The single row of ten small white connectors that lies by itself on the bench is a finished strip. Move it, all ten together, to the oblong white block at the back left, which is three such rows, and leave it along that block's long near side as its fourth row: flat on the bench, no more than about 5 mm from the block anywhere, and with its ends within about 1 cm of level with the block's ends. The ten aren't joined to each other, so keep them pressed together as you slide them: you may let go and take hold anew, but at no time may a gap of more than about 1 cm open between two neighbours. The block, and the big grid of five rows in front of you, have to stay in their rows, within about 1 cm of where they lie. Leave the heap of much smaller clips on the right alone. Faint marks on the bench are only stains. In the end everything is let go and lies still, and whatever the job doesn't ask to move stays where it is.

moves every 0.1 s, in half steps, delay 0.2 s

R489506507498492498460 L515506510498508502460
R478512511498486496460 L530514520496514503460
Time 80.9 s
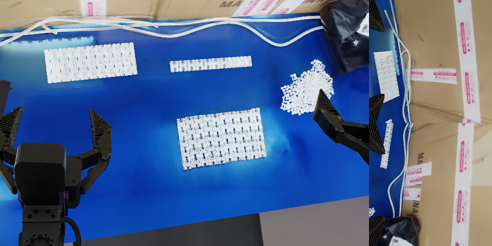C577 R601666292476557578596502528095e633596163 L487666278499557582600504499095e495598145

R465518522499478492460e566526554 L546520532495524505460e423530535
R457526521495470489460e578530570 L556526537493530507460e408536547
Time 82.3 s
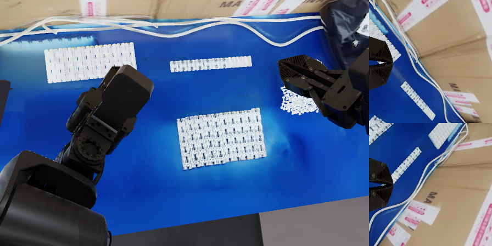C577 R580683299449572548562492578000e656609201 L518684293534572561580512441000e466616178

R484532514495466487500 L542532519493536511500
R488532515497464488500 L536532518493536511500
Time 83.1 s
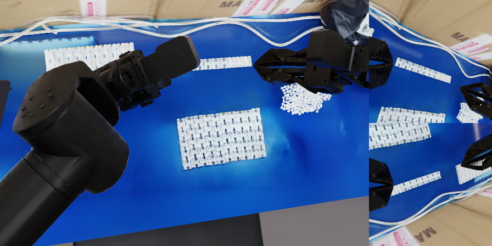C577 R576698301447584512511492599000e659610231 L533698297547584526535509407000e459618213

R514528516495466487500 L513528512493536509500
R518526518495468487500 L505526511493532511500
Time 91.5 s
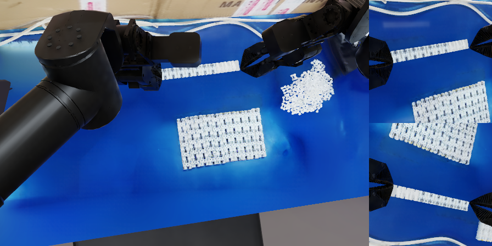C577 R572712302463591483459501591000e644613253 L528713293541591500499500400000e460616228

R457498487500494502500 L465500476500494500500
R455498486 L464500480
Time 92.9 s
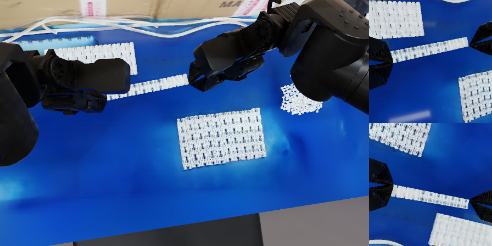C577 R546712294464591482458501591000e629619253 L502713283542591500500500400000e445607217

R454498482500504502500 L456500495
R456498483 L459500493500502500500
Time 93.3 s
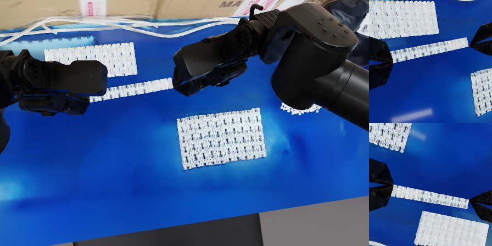C577 R537712291463591483460500592000e623621252 L493713282541591499498500400000e442604216

R455500486500502502500 L458498497500504500500
R457498489 L460500499
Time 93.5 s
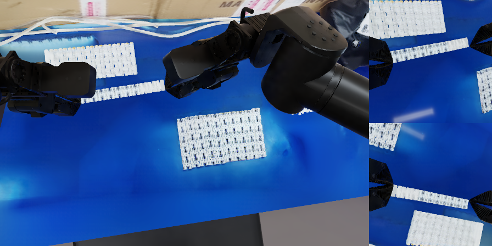C577 R533712290463591484461500592000e620621252 L489713281541591498496500400000e441602215

R463498493500502502500 L466498502
R468498496e484496512 L473498503500502500500
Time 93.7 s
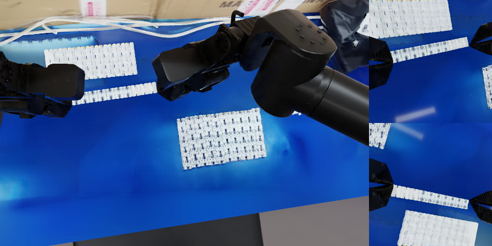C577 R530712289462591484462501592000e618622252 L486713281541591498495500400000e441602215

R476498499500502502500e488494517 L479498506
R480496502 L483498508
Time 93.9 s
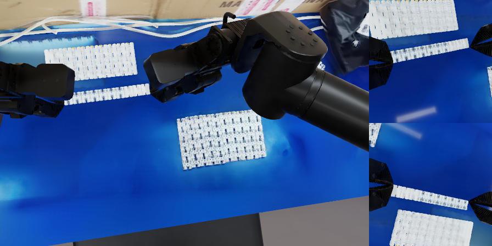C577 R526712289462591484463501593000e616621253 L482713281541591498495500400000e440601216

R481496504 L485498506
R482498502500502500500 L485498506
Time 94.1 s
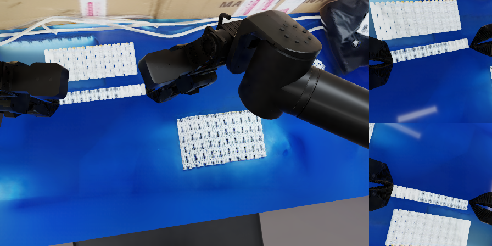C577 R525712289462591484463500593000e615621254 L481713281541591497494500400000e440601216

R486498502 L489496505
R488498503 L491496507
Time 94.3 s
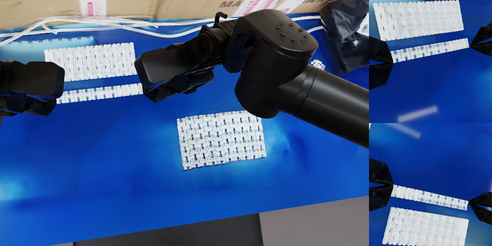C577 R524712289462591484464501593000e613621254 L479713282541591498494500400000e440601216

R487500506e496492518 L491498509
R489498505e498492516 L493498507
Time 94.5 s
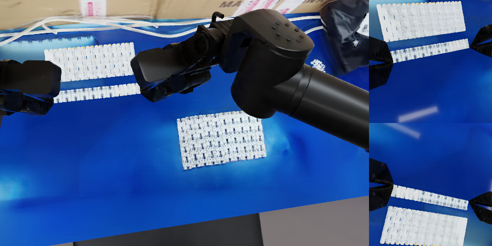C577 R523712289462591484464501593000e612621255 L479713282541591497494500400000e440601217

R497498506 L499498506
L504498502
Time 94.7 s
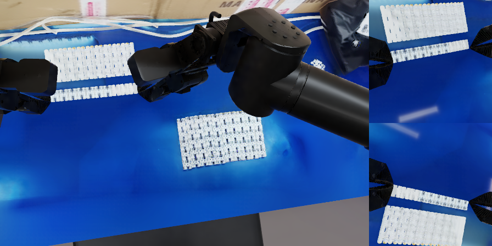C577 R522712289462591484464501593000e612620256 L477713283541591498495500400000e440601217

L504498502
L502498502
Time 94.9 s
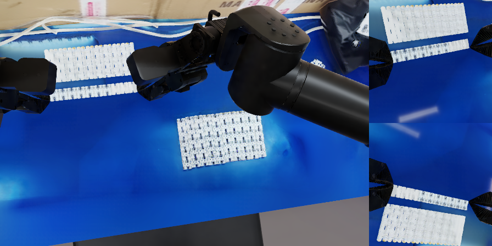C577 R522712290462591484464501593000e612620256 L477713283541591498495500400000e440601217

L502498502
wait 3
R501498506 L501498506
R503500512 L503498510
R503500512 L501498510
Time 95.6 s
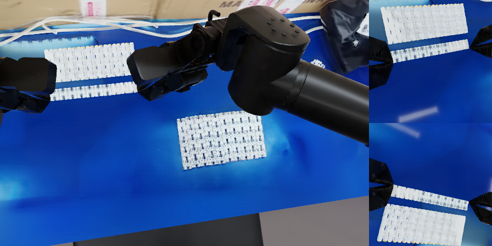C577 R522712290462591485464500593000e612620256 L478713283541591498495500400000e440601217

R501498512 L499500510
R500498514 L497500512
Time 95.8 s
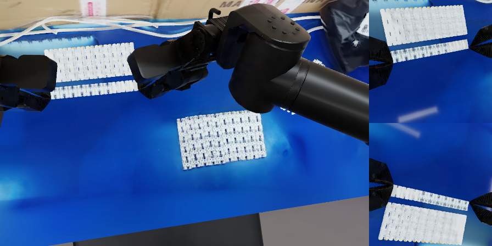C577 R522713291462591485463500593000e612619257 L478713284541591498495500400000e441601218

R499498510e502490518 L497500510
R499498508e502490518 L497500508
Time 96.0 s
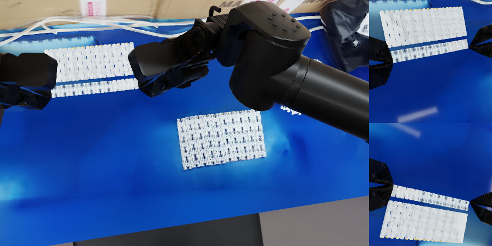C577 R522712292461591484464501593000e612619258 L478713285541591498495500400000e441602218

R503498510 L499500508
R501500508 L499500506
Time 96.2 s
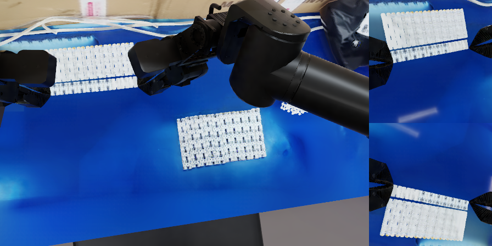C577 R522712293462591484464501593000e612618259 L478713286541591498495500400000e441602219

hold
hold
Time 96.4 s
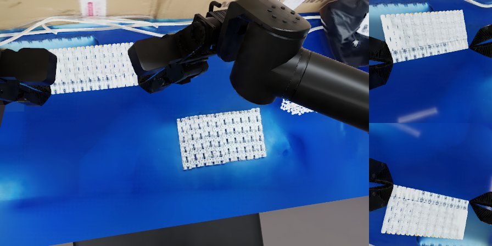C577 R522712294462591485464500593000e612618260 L478713286542591498495500400000e442602219

hold
hold
